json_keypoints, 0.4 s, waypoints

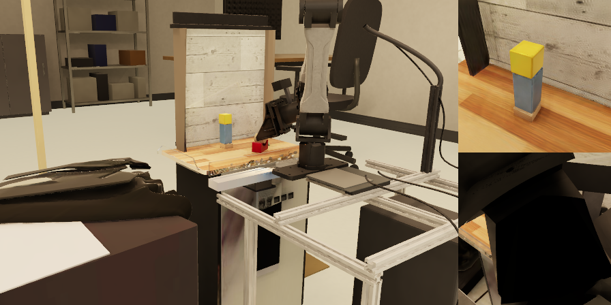R 260 -57 42, 82 46 -34, 49 -87 0, 24. Camera -720 754 324, 79 -56 -25, -58 -82 1
{"arm": {"points": [162.1, -112.1, 83.2, 249.6, -37.7, 42.0, 271.1, -76.0, 42.0]}}

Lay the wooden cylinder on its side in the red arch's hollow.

{"arm": {"points": [163.5, -114.2, 89.6, 243.4, -27.1, 47.7, 279.2, -89.8, 48.0]}}
